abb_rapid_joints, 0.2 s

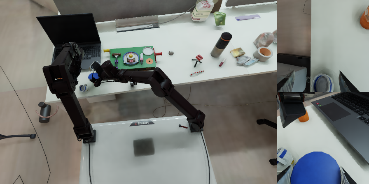R joints 54 147 116 3 -10 1, 374 279 62, 35 82 -46, 88 -45 -14, 70. L joints 2 115 94 -85 -28 -91, 316 399 90, -29 42 -86, 95 5 -30, 68. Camera -198 31 886, 46 -3 -89, -10 -100 -2
T_ROB_R: MoveAbsJ [54.0,147.0,116.1,3.4,-9.8,1.3], vmax, fine, tool0;
T_ROB_R: g_MoveTo 69.6;
T_ROB_L: MoveAbsJ [2.2,115.5,94.0,-84.8,-27.5,-90.5], vmax, fine, tool0;
T_ROB_L: g_MoveTo 67.7;

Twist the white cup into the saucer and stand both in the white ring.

T_ROB_R: MoveAbsJ [52.9,139.6,109.9,3.6,-11.1,8.9], vmax, fine, tool0;
T_ROB_R: g_MoveTo 28.4;
T_ROB_L: MoveAbsJ [0.9,115.7,94.7,-86.2,-26.4,-96.6], vmax, fine, tool0;
T_ROB_L: g_MoveTo 68.3;
